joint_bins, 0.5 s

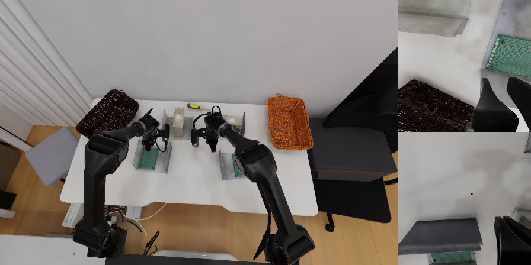R joints 31 146 -113 -1 58 -68, 427 -58 89, 2 1 -100, 99 11 2, 3. L joints -15 133 -83 25 43 48, 425 244 94, 13 26 -96, -99 -7 -15, 29. Camera 0 -25 1021, 46 2 -89, 5 -100 0

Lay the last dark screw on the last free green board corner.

109 95 182 129 107 109 0 131 127 111 100 148 103 77
